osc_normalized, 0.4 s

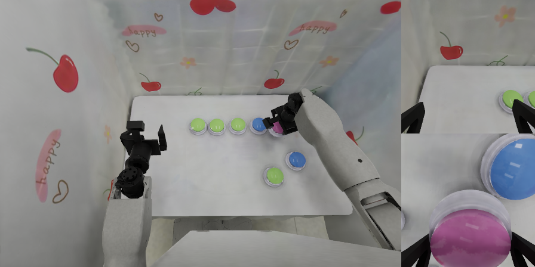R 547 -290 90, 0 -1 -100, 94 33 -1, 78. L 441 244 295, 92 0 -39, 1 -100 1, 89. Base. Head 0 66. Camera 160 59 901, 40 1 -92, 0 -100 -1

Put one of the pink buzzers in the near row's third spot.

[-0.190, 0.572, -0.003, 0.001, 0.000, 0.314, -0.33, 0.000, 0.000, 0.000, 0.000, 0.000, 0.000, -0.98, 0.000, 0.000, 0.000, 0.000, 0.000]
